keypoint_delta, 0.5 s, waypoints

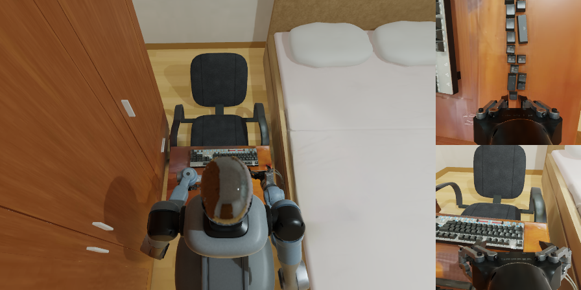R 215 1386 578, -14 60 79, 99 2 16, 104. L -201 1508 499, -11 98 16, 3 17 -99, 20. Camera 1526, -1 89 46, 100 1 0

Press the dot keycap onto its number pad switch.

L500485498500498518501499496
